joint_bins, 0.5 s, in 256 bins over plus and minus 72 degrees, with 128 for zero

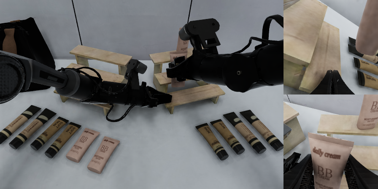R joints 24 105 -54 4 -14 -6, 446 -117 158, 79 37 -50, 40 -92 -4, 38. L joints -25 147 -95 74 -52 -70, 434 -95 54, 18 -94 -28, -83 -30 47, 0. Camera 29 -13 439, 74 -2 -68, -1 -100 1

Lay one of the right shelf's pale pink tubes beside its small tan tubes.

127 127 114 134 189 127 0 128 128 128 128 128 128 0
